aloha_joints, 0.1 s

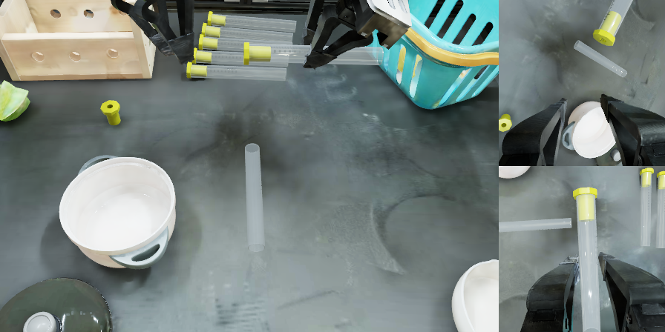R joints -21 -5 26 13 40 -29, 113 -70 146, 3 49 -87, 100 1 4, 18. L joints 24 0 18 -22 54 -3, 101 71 154, -16 -41 -90, -77 -51 37, 34. Camera -266 1 426, 62 -2 -78, 0 -100 2
[0.422, 0.002, 0.316, -0.389, 0.944, -0.053, 0.53, -0.364, -0.081, 0.461, 0.224, 0.696, -0.503, 0.28]

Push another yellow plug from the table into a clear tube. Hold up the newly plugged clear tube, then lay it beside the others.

[0.409, -0.045, 0.381, -0.289, 0.917, -0.218, 0.51, -0.394, 0.036, 0.416, 0.219, 0.614, -0.544, 0.00]
